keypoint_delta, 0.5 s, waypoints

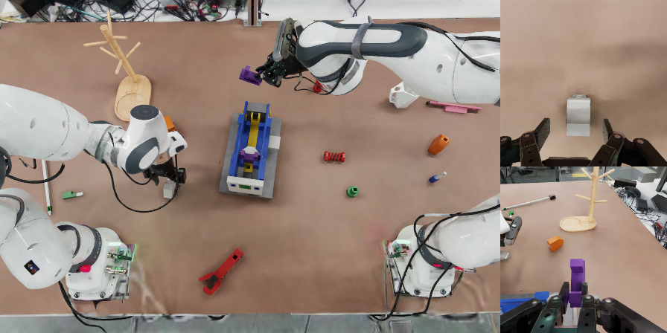R 28 757 581, -71 68 19, 19 -6 98, 17. L -291 999 296, -6 96 -25, 99 3 -14, 70. Camera 1039, 0 94 34, 100 0 0

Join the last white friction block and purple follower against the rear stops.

R500500500504499517497501483 L498512493502497499513502496
